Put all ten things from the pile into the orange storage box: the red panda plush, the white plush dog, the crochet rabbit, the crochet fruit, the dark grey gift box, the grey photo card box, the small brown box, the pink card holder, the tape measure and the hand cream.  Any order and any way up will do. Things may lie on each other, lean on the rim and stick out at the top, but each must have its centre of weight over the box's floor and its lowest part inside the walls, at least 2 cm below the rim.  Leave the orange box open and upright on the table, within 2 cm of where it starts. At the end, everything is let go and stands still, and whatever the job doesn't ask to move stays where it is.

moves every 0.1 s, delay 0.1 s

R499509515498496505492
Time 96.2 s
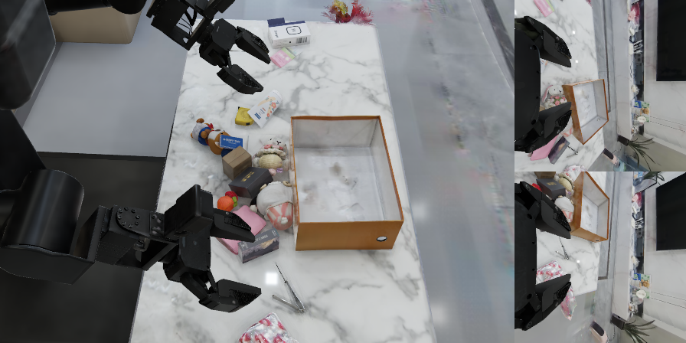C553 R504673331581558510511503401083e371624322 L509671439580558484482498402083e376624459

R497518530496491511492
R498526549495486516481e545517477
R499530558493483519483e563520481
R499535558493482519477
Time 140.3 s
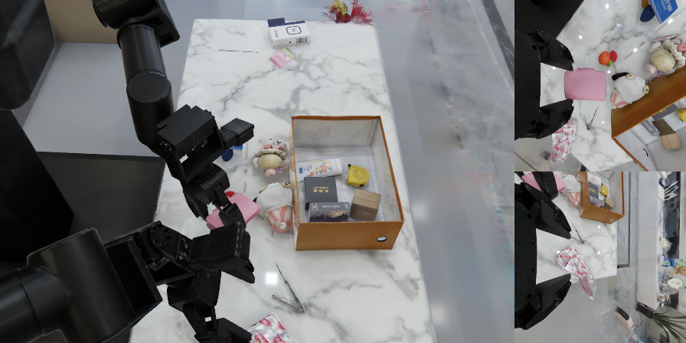C553 R501681314562579497495500400082e400598268 L482706365516597480573475436069e434632453

hold
L503483501497503496490
L505467503494506492490
L514453510493512488490
L521445517493516486490
L538459531499519488490
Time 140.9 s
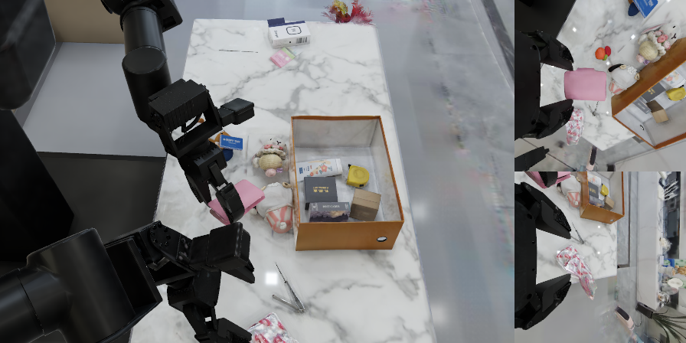C553 R501681314562579497495500400082e400598268 L485692367525592470560461430069e436629463

L549477541505520490490
L559490548508519491490e530469533
L559496548510518493490e528471523
L558500549511517494490
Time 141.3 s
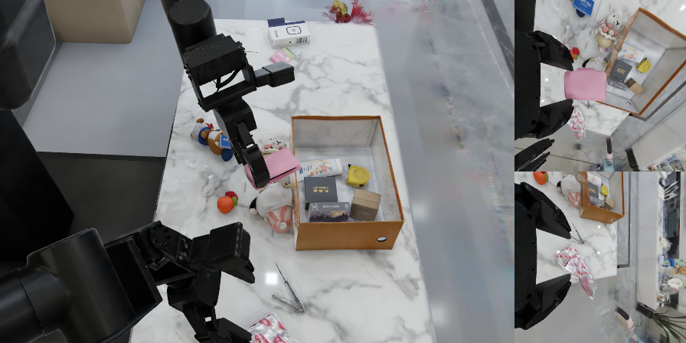C553 R501681314562579497495500400082e400598268 L502684382527591468532460414069e447617480

L559499548511517493490
L556509546511516496490
L552520544511516499490
L537540530509510506490
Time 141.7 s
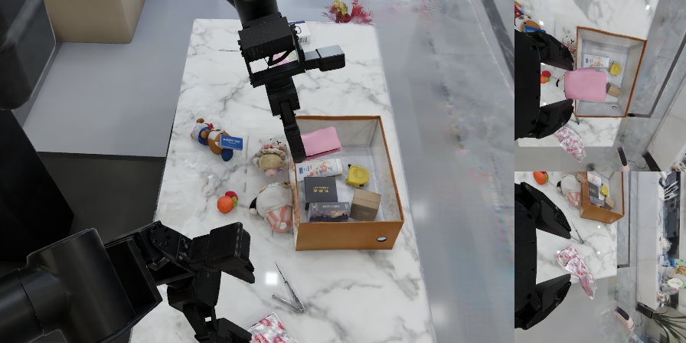C553 R501681314562579497495500400082e400598268 L524687401525593475506473404069e460607481

L525556517507505511490
L510557506505503511490
L506548504505501508490e518503442
L503534502503500504490e509504458
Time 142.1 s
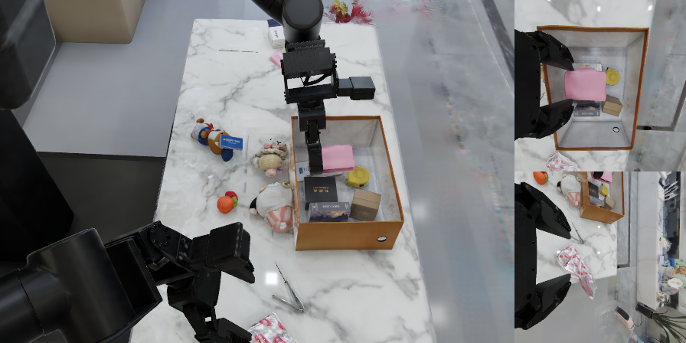C553 R501681314562579497495500400082e400598268 L533708407512598481501481402069e471604465

L499524499
L500512502500499501514
L500504502500500501514
L500499500500500500512
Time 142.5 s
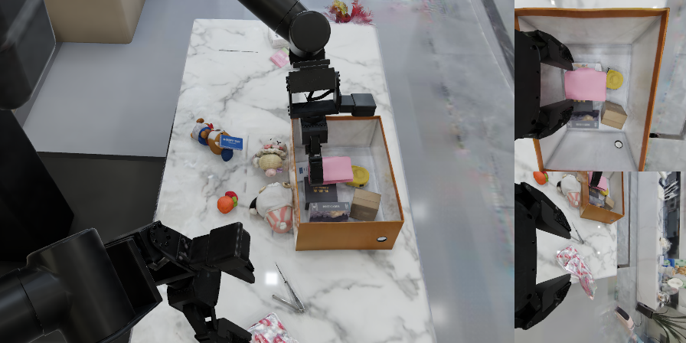C553 R501681314562579497495500400082e400598268 L533716407509598483503482402073e473605454

L499500499501500500506
hold
L498501500
hold
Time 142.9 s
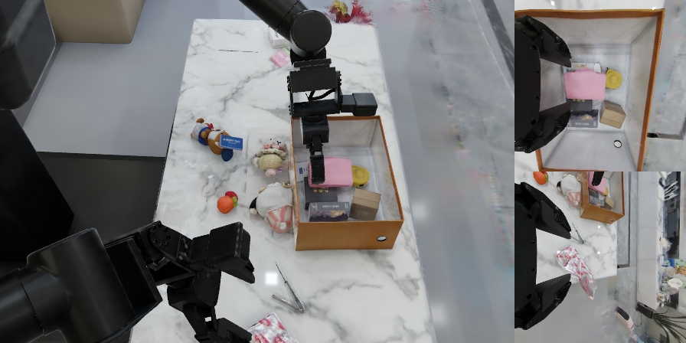C553 R501681314562579497495500400082e400598268 L533715407509598483502483401082e473605455

hold
hold
L499501499
L499501499
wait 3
L497487500499500497500
L495473500498500495500
L493456502496500492500
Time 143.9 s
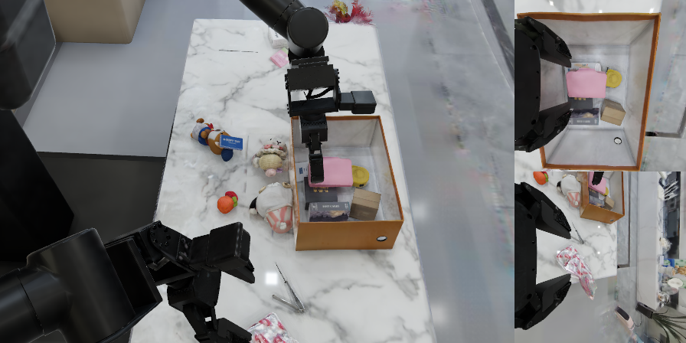C553 R501681314562579497495500400082e400598268 L533712407512598483502483402082e471605460

L491445501496500490500
L479446507497504489500
L468452512498507488500
L454474521501511490500e459495549
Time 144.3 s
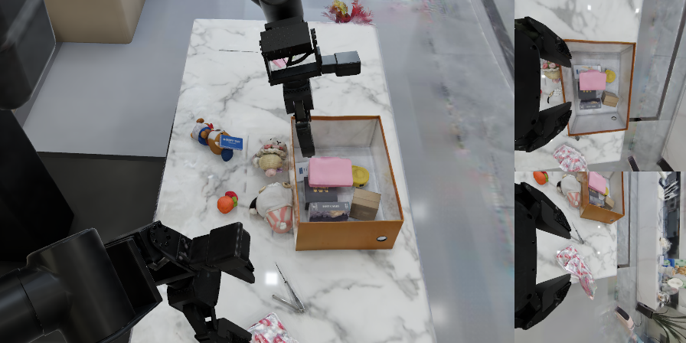C553 R501681314562579497495500400082e400598268 L527691409525594478496479402082e461604483

L446492526503513493500e458494542
L440504528505514495500
L441505529506514495500
L440507528505515495500
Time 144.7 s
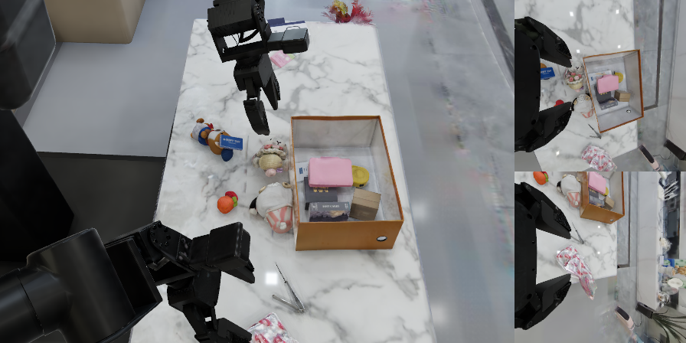C553 R501681314562579497495500400082e400598268 L507687419532592478476485404082e445600500

L441508528505515495500
L441509529506514495500
L440511528506514496500
L449523522504512497500
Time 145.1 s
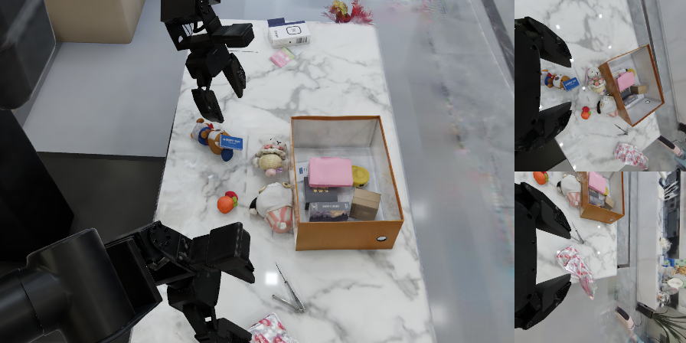C553 R501681314562579497495500400082e400598268 L485690431535591478455495411082e433591511

L460534517503509498500
L476532510502504500500
L489526505
L499513499e495510496
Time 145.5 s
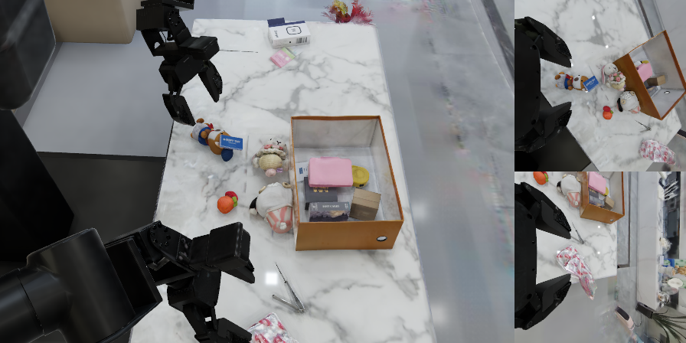C553 R501681314562579497495500400082e400598268 L472701437535591477446500416082e427589513

L499505500e495505499
hold
hold
hold
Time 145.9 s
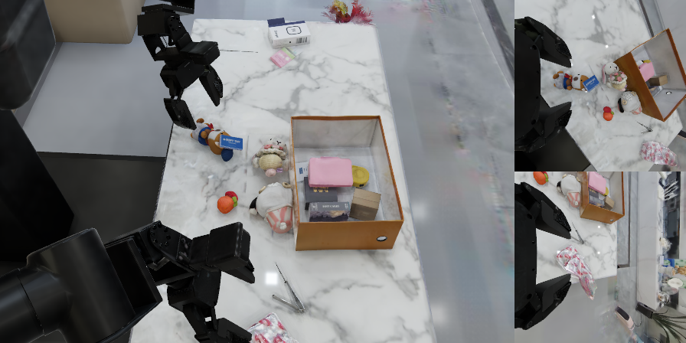C553 R501681314562579497495500400082e400598268 L472703436535591477446500416082e426591512

hold
L505512500
L510524500
L510528499
L508527498
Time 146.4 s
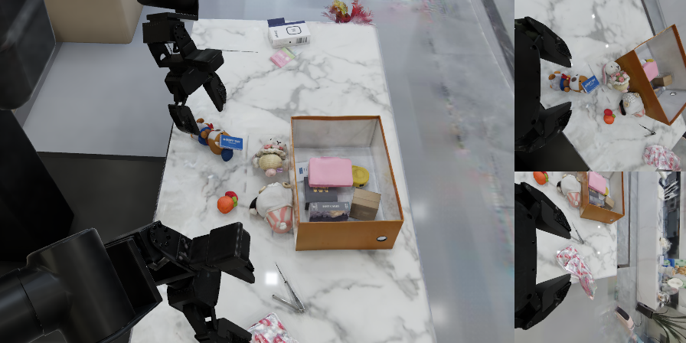C553 R501681314562579497495500400082e400598268 L474709436535591477446500416082e426595510

L507525497
L506523497
L505520497
L504518497
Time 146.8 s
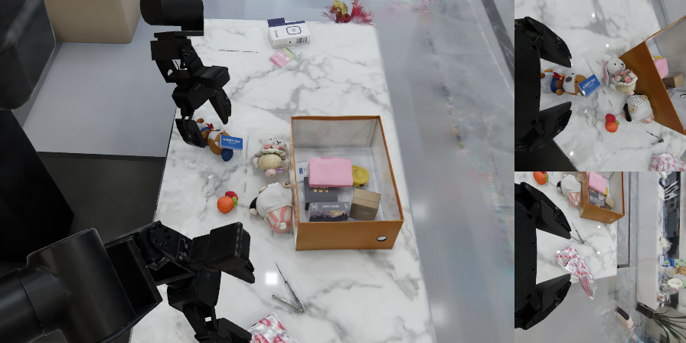C553 R501681314562579497495500400082e400598268 L476719435535591477446500416082e427602506

L502510499500500499460
L501502499500500500460
L500500500500500500460
L500500500500500500471
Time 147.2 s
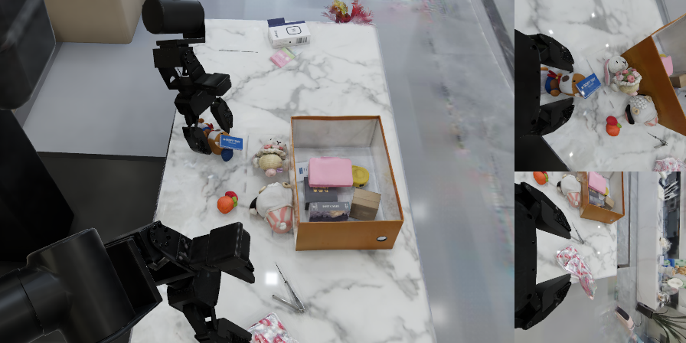C553 R501681314562579497495500400082e400598268 L477723435535591477446500416058e428604504

L501499500500500500487
L501499500500500500487
L501499500500500500488
hold
L502486498
L502473495
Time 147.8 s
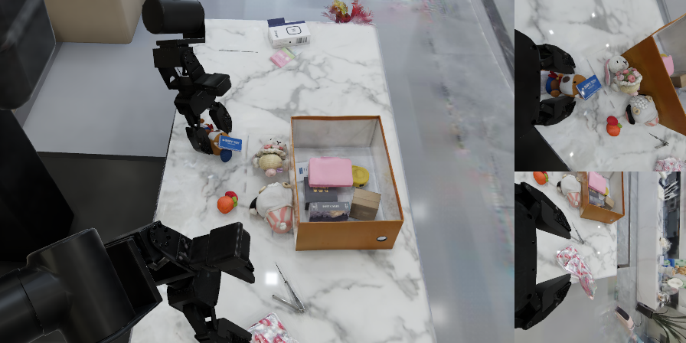C553 R501681314562579497495500400082e400598268 L476722435535591478446500416050e428604505

L506460493
L506454493
L505461494e497485510
L504472496e496491506
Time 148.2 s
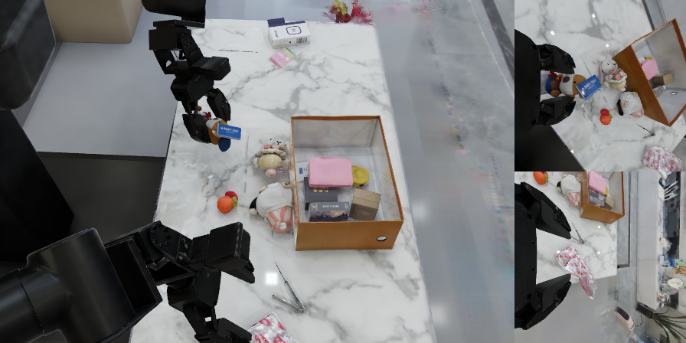C553 R501681314562579497495500400082e400598268 L477708433535591478446500416050e428598508

L500487498
L500496500
hold
hold
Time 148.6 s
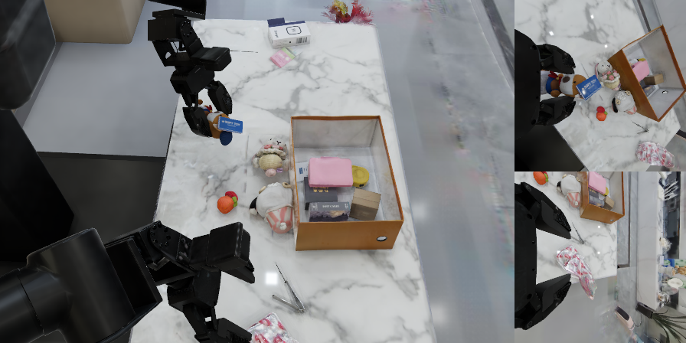C553 R501681314562579497495500400082e400598268 L478703432535591477446500416050e428596510

L506485497498498498490
L512471494495496497490
L527460485492494495490
L538455480490492494490
L552462471489491493490
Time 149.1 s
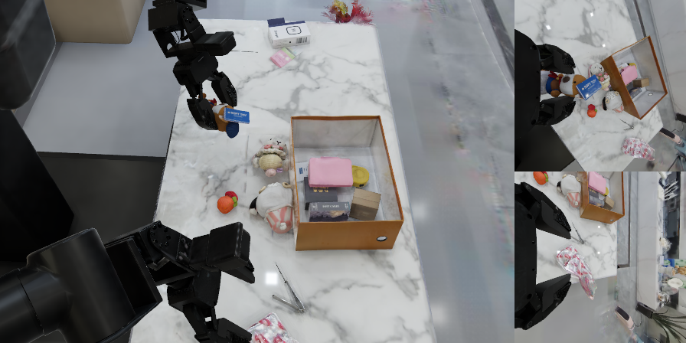C553 R501681314562579497495500400082e400598268 L484691428540587473452495413050e428594511

L558474469490491493490
L560485465489492494490
L562490465490492494490
L562492465490491494490e515537466
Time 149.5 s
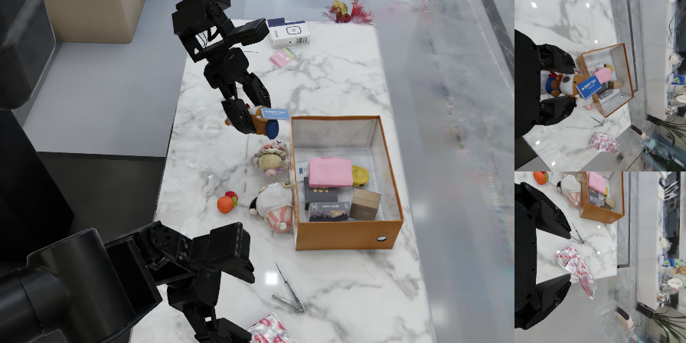C553 R501681314562579497495500400082e400598268 L506683415551579466461485409050e434601505

L562491464490491494490e515536462
L560493466490491494490
L559493465490492494490
L561499466490492494490
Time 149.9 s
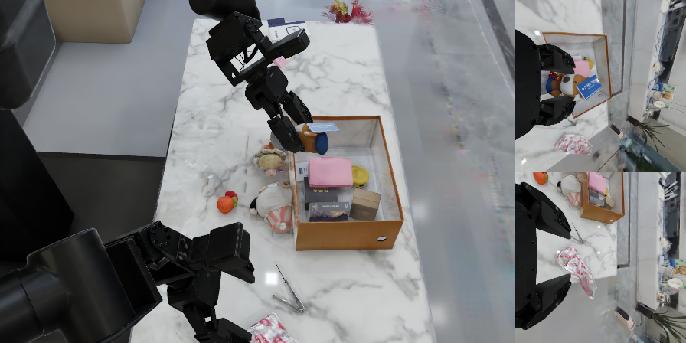C553 R501681314562579497495500400082e400598268 L530681401561570462471475408050e440614490

L561507468491493495490
L550528476494495497490
L542543482496496497490e515515446
L526548491e509511454
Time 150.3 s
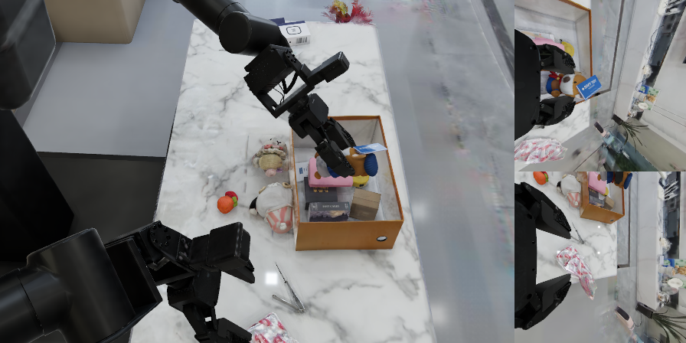C553 R501681314562579497495500400082e400598268 L552687389568561460476466409050e449621471

L514543496
L508530501
L504521500
L502509499500500500519
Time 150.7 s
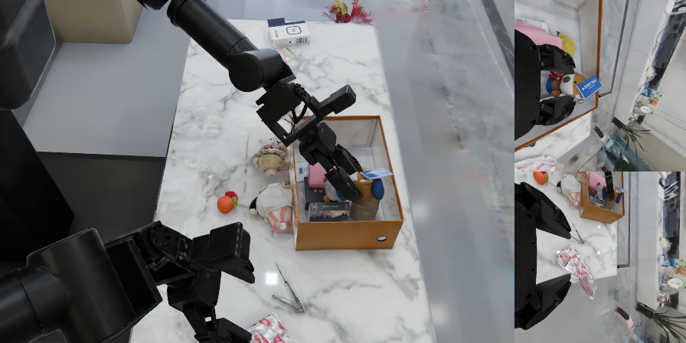C553 R501681314562579497495500400082e400598268 L557704388569561461478466409049e451624458

L502502500500500500519
L502498499500500499516
L502498499500500499507
L501498499
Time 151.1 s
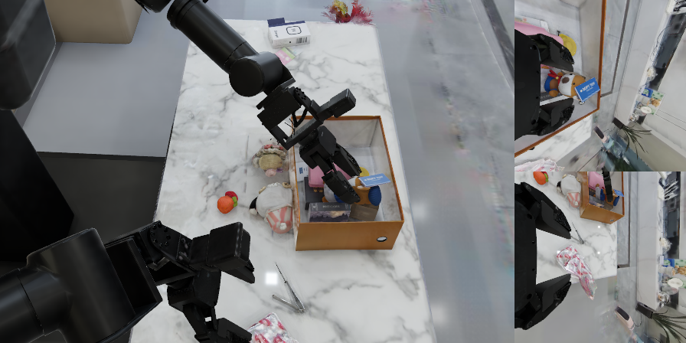C553 R501681314562579497495500400082e400598268 L557705388569561461478466409066e452624456

hold
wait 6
L495487501
L489474501
L476462501500499502500
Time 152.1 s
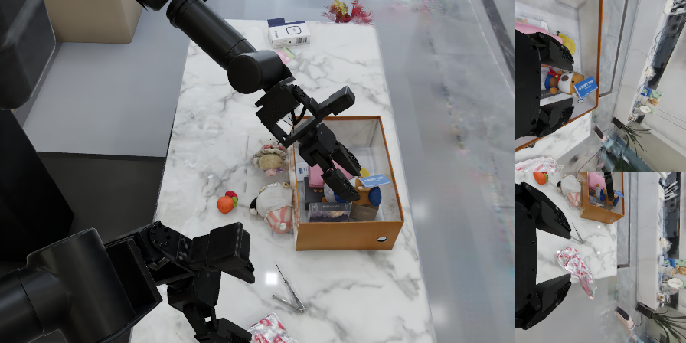C553 R501681314562579497495500400082e400598268 L556701387570560461478466409067e450624459

L465457501500498504500
L452465500499495507500
L442478501500492510500
L434496499500491513500
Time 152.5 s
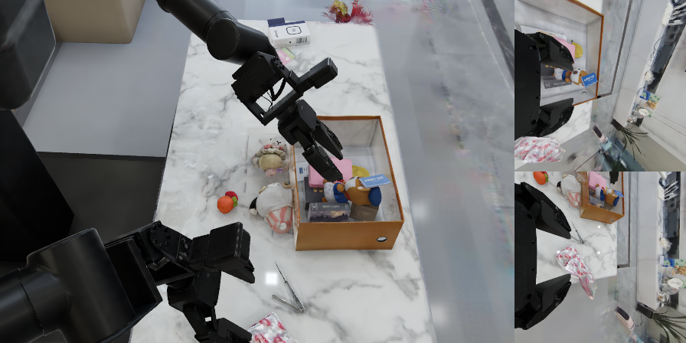C553 R501681314562579497495500400082e400598268 L542686389568565466487466407067e442624471

L433506499499490514500e458514499
L433511501500489515495e455515493
L433512500500488516495
L434511499499488515494
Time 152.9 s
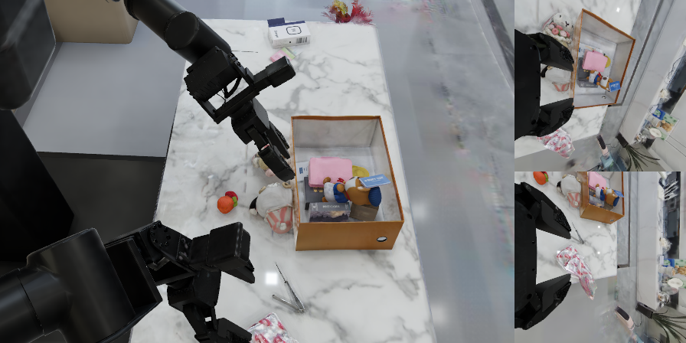C553 R501681314562579497495500400082e400598268 L516688390558578477508467406066e426629472

L434511499499488515500
L435518500503488518500
L439523499506489521500
L457527497509492521500
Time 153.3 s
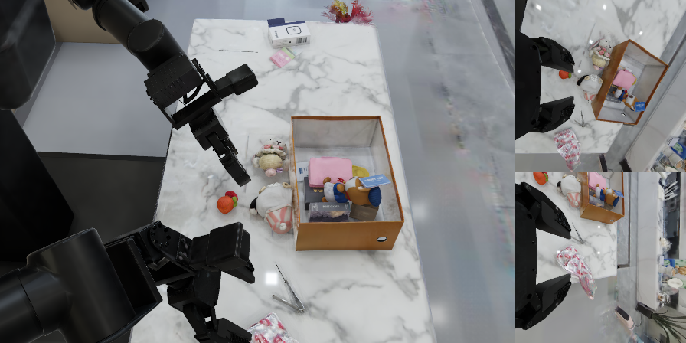C553 R501681314562579497495500400082e400598268 L490694391541590490532475409061e414632467

L475531498512495520500e510508462
L492523498510498514500e518505470
L500515498506500509500
L502507500503501504500
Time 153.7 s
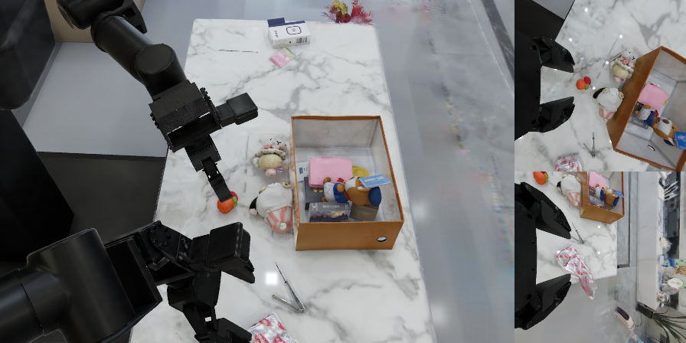C553 R501681314562579497495500400082e400598268 L480704391518598505542497409061e416634455

L502502499
hold
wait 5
L502515501
L505529502
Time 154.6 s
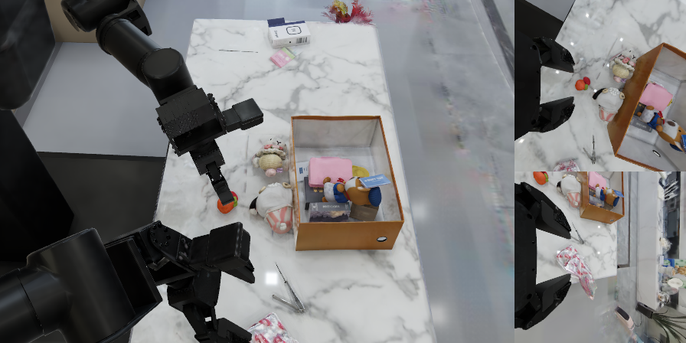C553 R501681314562579497495500400082e400598268 L481706390516598506541499409061e418634454

L504533505
L504530503
L503525502
L502521501e512499500
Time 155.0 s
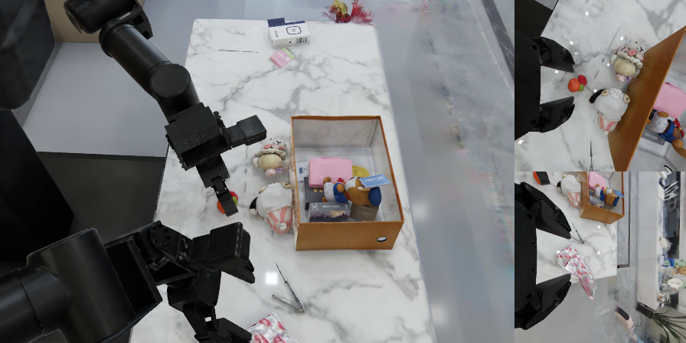C553 R501681314562579497495500400082e400598268 L482718391516599506541499409061e420634452

L502512501501499500460e510499502
L501504502501500500460
L501500501500500500465
L500500501500500500483
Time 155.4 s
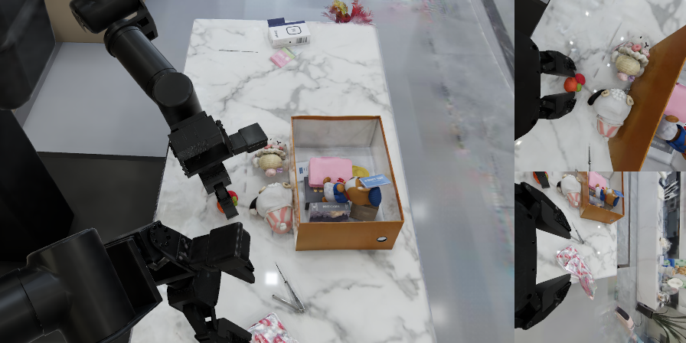C553 R501681314562579497495500400082e400598268 L483723391516599507541500409033e423634452

L500500501500500500491
L500500501500500500491
L500500501500500500491
L500487501498500497490
L499474500496500494490
L496463499494500492490
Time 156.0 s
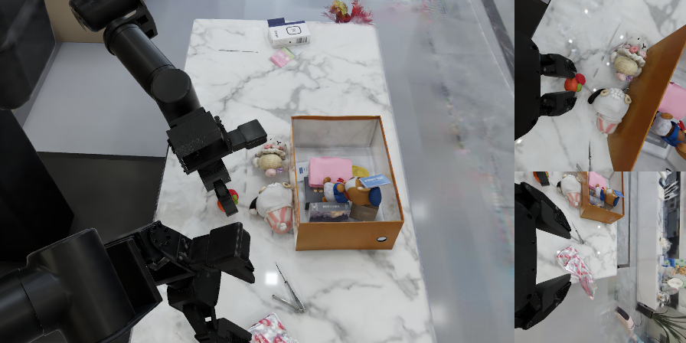C553 R501681314562579497495500400082e400598268 L483719391518598505541497409029e421634455

L494457499493500492490
L496466500494499493490
L497477500496499495490
L497489500
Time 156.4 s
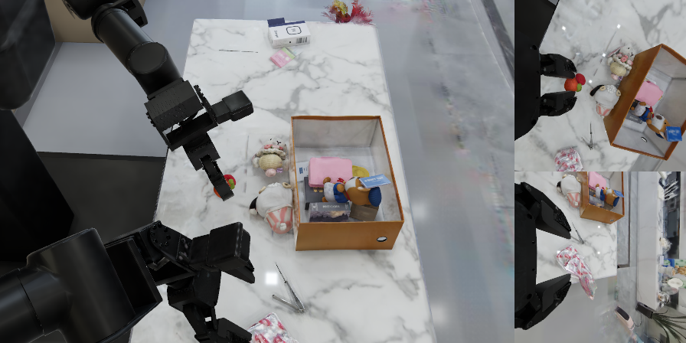C553 R501681314562579497495500400082e400598268 L482704390529596497540485410029e415633462

L499496501
hold
hold
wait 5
L506487503496495497490
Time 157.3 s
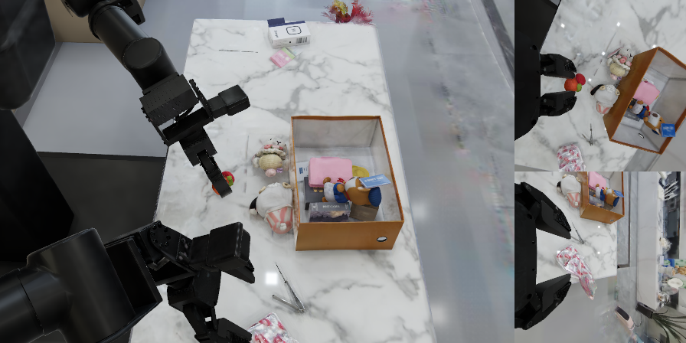C553 R501681314562579497495500400082e400598268 L482703390530595496540483410029e413633464

L512475505492491494490
L524465511488484491490
L533460517486479491490
L545469525487475495490
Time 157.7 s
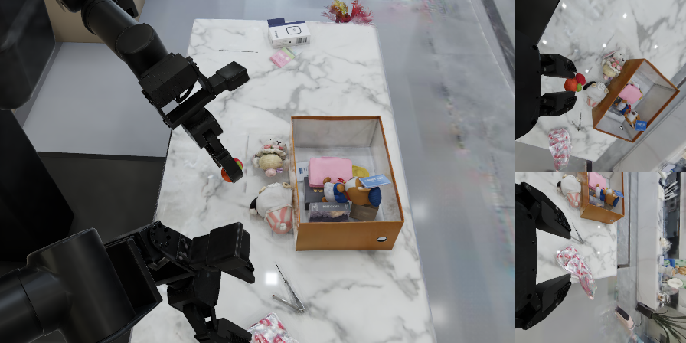C553 R501681314562579497495500400082e400598268 L489691394540591490553468421029e409632466

L553480529489474499490e504505482
L558490530492474502490
L561496531493475504490
L563497531493475504490
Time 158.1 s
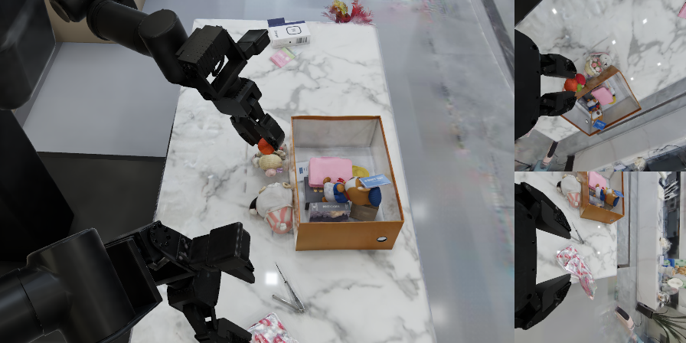C553 R501681314562579497495500400082e400598268 L509685405543590493576459450029e412633460

L563496532493475504490e549499483
L562500530493476505490e555494486
L563502531494477504490
L556518524495481503490
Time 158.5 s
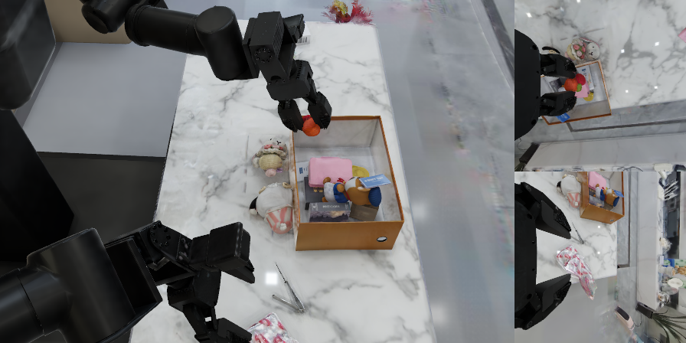C553 R501681314562579497495500400082e400598268 L533686419538593499591462484029e430633452

L549534518496485503490
L532551510497492503490e539485490
L523557504499496501490e534484494
L512552504
